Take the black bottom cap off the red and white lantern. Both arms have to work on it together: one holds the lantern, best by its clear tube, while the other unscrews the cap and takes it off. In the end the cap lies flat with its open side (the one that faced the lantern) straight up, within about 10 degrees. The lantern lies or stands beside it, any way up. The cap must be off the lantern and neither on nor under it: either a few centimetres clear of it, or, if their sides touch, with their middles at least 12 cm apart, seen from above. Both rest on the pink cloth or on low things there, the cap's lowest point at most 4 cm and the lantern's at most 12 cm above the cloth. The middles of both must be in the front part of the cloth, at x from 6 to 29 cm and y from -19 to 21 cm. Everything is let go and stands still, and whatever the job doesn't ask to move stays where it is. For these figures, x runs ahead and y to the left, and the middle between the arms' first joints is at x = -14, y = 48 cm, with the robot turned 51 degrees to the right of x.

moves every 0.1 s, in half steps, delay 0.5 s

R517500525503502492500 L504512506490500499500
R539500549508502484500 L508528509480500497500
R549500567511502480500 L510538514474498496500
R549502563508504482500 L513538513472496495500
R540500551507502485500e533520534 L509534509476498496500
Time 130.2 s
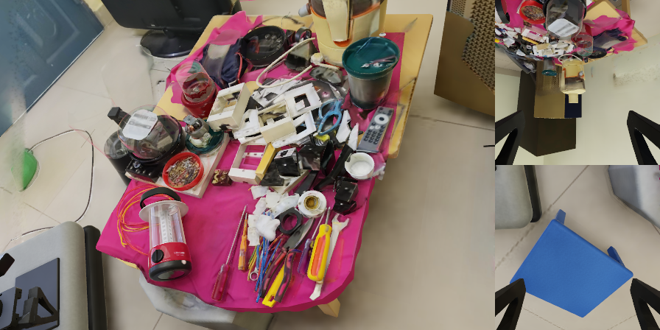C553 R348643279503600499596498528089e314556213 L308576382574562525467501594089e210593389

R539498555508502484500e530516535 L509532509475498498500e503530486
R544496559508502482500 L512538508473498497500e503532486
R540494558508502484500 L512530508478496497500
R540494556508502484500 L511528506477498499500
R546498558508504482500 L511536504473498499500
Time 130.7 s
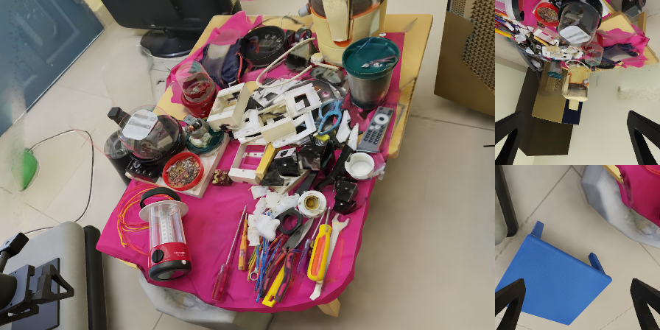C553 R357643292515599505595484526089e320563219 L311583385576564512467522592089e209599386

R539500553507504485500 L509534505477498499500
R539500553508502484500 L508534507475496500500
R549500556509504480500 L513536504470496501500
R542500550509504484500 L509532503475496500500
R539504549509504484500 L510534501474496502500e506522489
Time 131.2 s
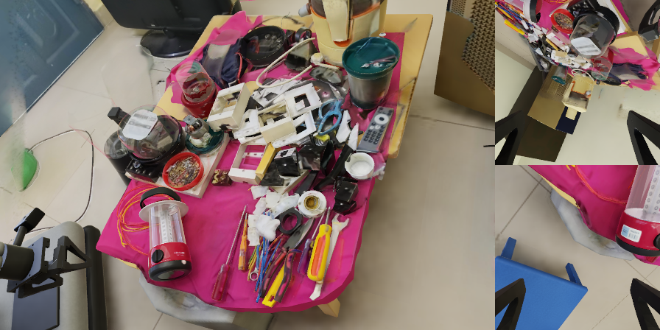C553 R367642305529595510592469522089e326569228 L314591386577564498467543584089e209604384

R542506546508504482500 L513536500470496503500e508524490
R530508535507502485500 L512526502478496501500
R522506524506502489500 L512522502481496500500
R523506518506502489500 L514528496477498501500
R524506516506502489500 L511528497476496503500
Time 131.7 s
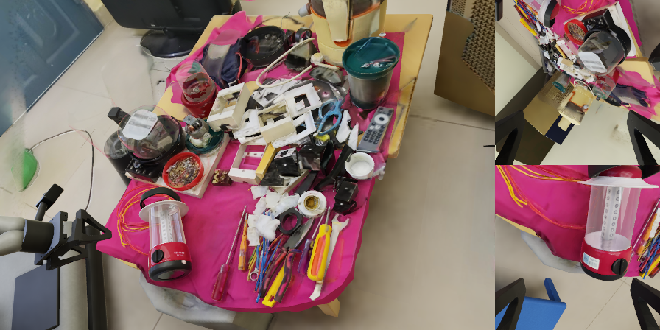C553 R377643318542589515588455518089e330578236 L317599386577562485465561571089e209607382

R513504511504502495500e503502511 L504516499487498502500
R509500505501502496500e504496508 L503516497489498503500e505516491
R508500503 L506516496487498502500e508518490
R511494506 L505514497489498501500
R511496504502500494500 L505508497491498501500
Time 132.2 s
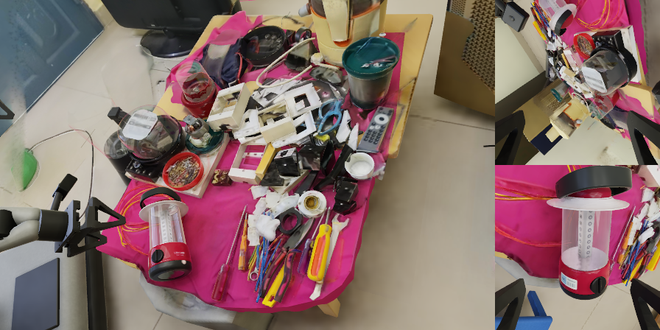C553 R382645324551584519583446515089e331583241 L321605386577559474462574556089e210611381

R511496504502500494500 L505512497491498501500
R509498503 L503512497491500501500
R509498503 L504512495489500501500
R509498503 L503508499491498501500e507514492
R508498503 L501504498e506512494
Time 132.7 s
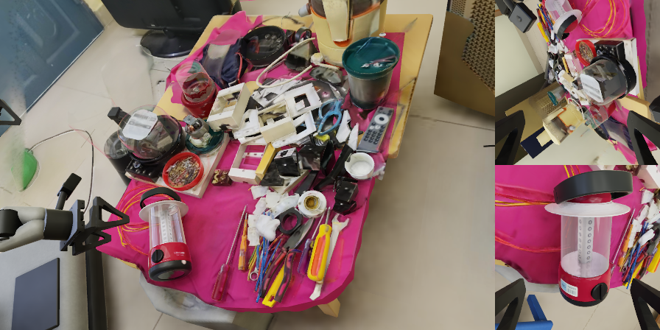C553 R383646324552584519583446513089e331584242 L322609386576557470460578548089e210613380

R508496503
R508496501
R506498502
R506498500
R504496501
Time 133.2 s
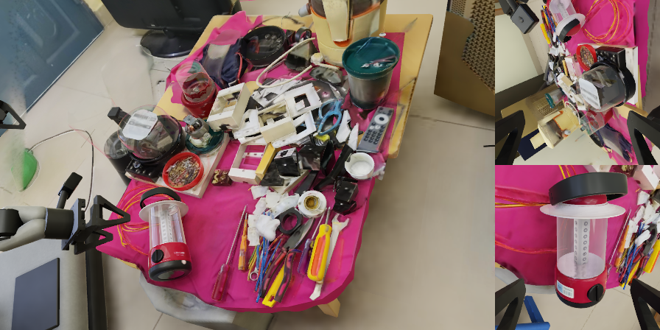C553 R383646325552583519582445514089e331584243 L322611385576556468459581542089e211614379

R502498501
R502500501
R500498500
R501498498
hold
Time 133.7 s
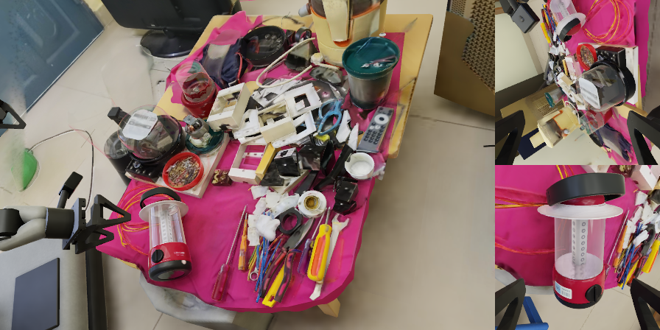C553 R384646325553583519582444513089e331585243 L322611385576556467459581542089e211615379

R515524505
R532548511501502498500
R527548507
R519552513
R528550516
R530552510
R512536508
R509528509
R513524511
